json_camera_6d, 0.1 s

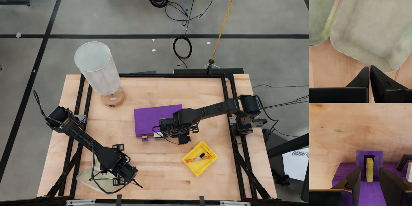R 130 159 1006, 1 41 91, -99 10 -4, 19. L -161 310 919, 1 41 91, -10 -91 41, 0. Camera 1055, -1 -41 -91
{"right": {"position": [0.130, 0.159, 1.006], "rotation": [0.112, 0.907, -0.405, -0.994, 0.105, -0.040], "gripper": 0.019}, "left": {"position": [-0.161, 0.310, 0.919], "rotation": [-0.995, 0.099, -0.029, -0.102, -0.907, 0.408], "gripper": 0.000}}

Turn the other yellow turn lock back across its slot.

{"right": {"position": [0.130, 0.161, 1.010], "rotation": [0.114, 0.907, -0.405, -0.993, 0.106, -0.041], "gripper": 0.019}, "left": {"position": [-0.161, 0.310, 0.919], "rotation": [-0.995, 0.098, -0.029, -0.101, -0.908, 0.407], "gripper": 0.000}}
